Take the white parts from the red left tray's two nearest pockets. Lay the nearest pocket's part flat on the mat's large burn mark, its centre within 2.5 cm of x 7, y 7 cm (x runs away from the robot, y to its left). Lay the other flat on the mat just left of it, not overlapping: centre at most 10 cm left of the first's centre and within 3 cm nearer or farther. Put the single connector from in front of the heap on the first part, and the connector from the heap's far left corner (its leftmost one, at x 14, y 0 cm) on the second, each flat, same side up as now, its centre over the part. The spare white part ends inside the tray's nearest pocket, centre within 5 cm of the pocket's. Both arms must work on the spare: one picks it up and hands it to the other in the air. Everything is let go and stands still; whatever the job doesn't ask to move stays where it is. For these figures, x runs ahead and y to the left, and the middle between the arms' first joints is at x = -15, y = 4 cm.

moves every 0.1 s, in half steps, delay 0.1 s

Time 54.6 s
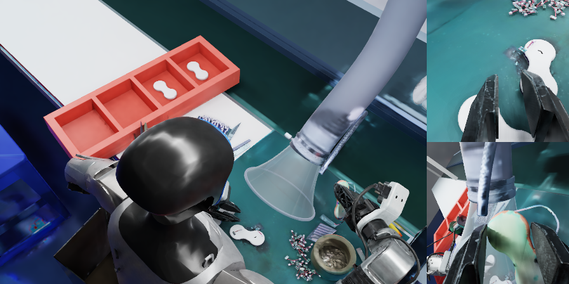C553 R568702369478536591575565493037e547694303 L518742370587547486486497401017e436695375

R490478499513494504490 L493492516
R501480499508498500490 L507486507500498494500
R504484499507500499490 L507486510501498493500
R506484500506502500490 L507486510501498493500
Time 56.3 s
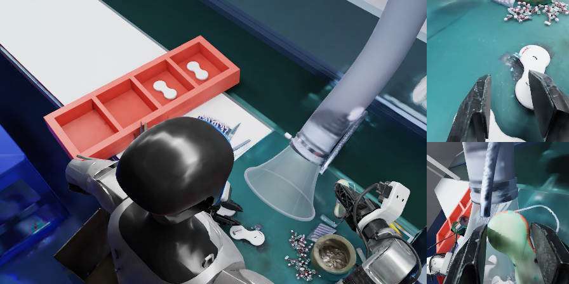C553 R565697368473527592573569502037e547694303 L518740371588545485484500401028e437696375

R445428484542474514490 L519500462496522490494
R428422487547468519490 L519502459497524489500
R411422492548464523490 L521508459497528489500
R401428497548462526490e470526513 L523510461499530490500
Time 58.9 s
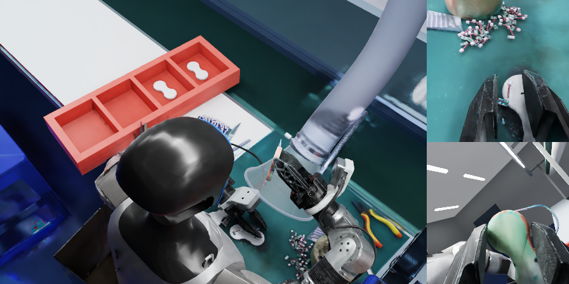C553 R528665366435452559525559577037e536701309 L530743362569546444437498422019e457700381

L497512500503510500500
L497512500
L497510500
L500504500
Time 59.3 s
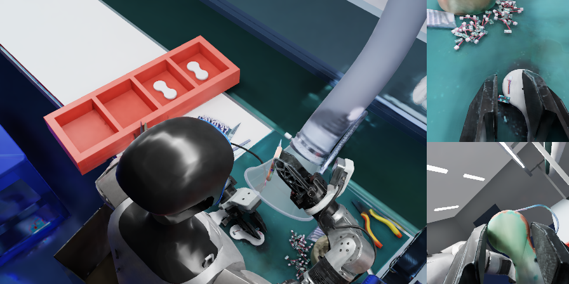C553 R528665366435452559525559577037e536701309 L530744362566547441434499425019e459701381

hold
L497504500
hold
hold
hold
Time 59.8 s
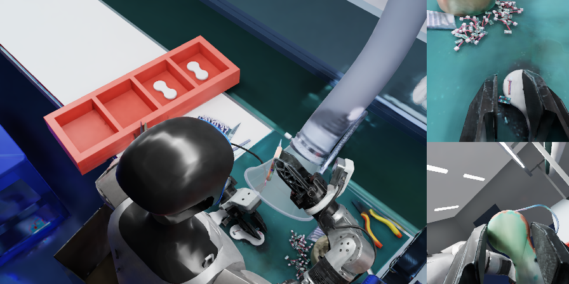C553 R528665366435452559525559577037e536701309 L530744362566546441433500425019e459701381

hold
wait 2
L499502501500500503481
L499502501500500503481
L500502503501498501492
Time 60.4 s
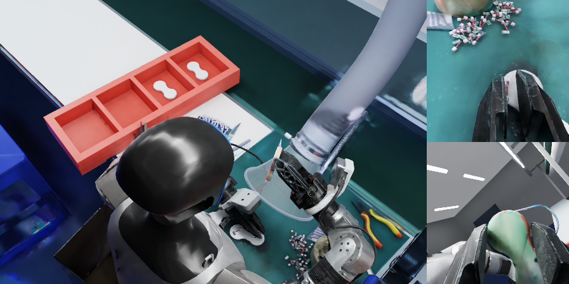C553 R528665366435452559525559577037e536701309 L530744362566546440433500426006e459701381

hold
hold
hold
L499498501
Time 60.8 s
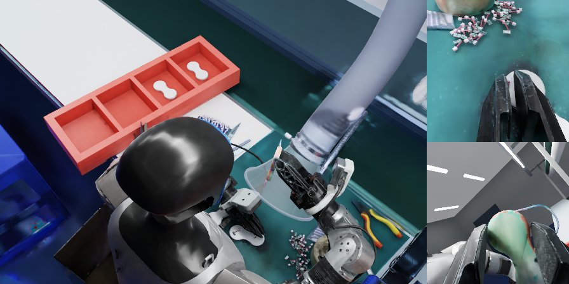C553 R528665366435452559525559577037e536701309 L530745362566546441433500426004e459701381

L499494501
L497486497
L493480493
L489478483493496493496
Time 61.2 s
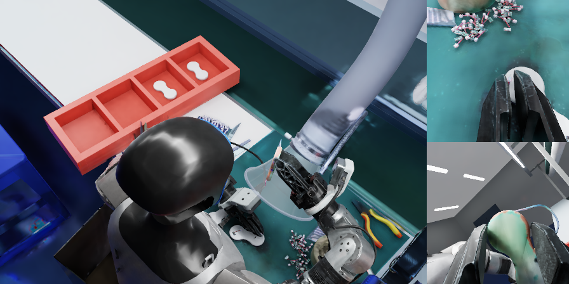C553 R528665366435452559525559577037e536701309 L529744362565549442434499425004e457700381

L489476474490492487496
L489472474487490482496
L489470483490488482496
L490472496492490483496
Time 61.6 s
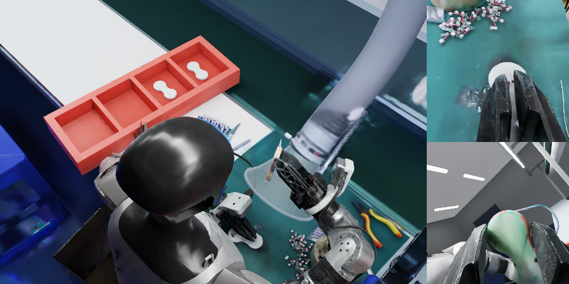C553 R528665366435452559525559577037e536701309 L524744359569545444438498422004e452700380

L491474508494490486496
L489474525496492490496
L483476537497490492496
L484478544499492496496
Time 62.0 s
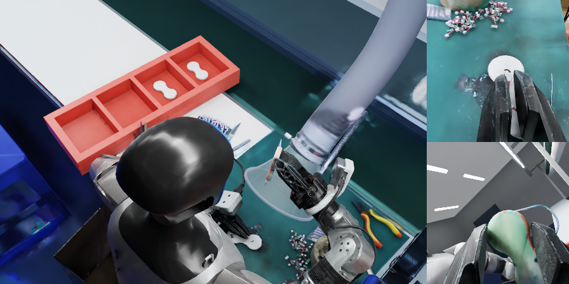C553 R528665366435452559525559577037e536701309 L520743363574542448443499418004e447699379

L484480547500492497496
L483486551501494499496
L483488554501494499496
L483492551503494500496
